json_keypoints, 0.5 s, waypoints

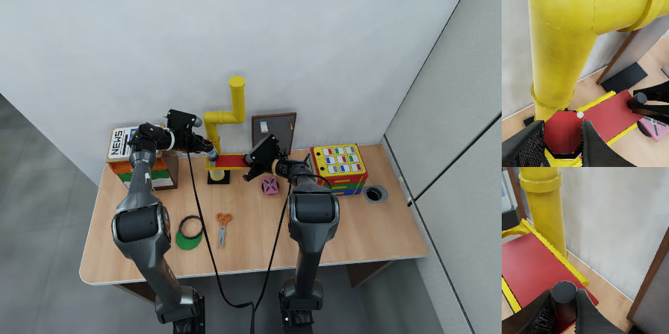R 447 -45 118, 61 63 -48, 72 -70 0, 17. L 461 92 200, 44 -54 -71, -56 -79 26, 29. Camera -118 -34 916, 55 -2 -83, -7 -100 -2
{"right": {"points": [373.9, -121.2, 175.8, 433.8, -32.5, 118.4, 460.6, -58.5, 118.4]}, "left": {"points": [407.6, 157.6, 285.9, 447.2, 73.3, 206.5, 474.2, 111.6, 194.1]}}

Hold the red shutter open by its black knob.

{"right": {"points": [370.4, -146.6, 177.0, 433.5, -60.8, 119.5, 455.4, -82.6, 119.4]}, "left": {"points": [407.7, 157.2, 273.3, 449.2, 75.5, 193.0, 471.7, 108.8, 181.6]}}
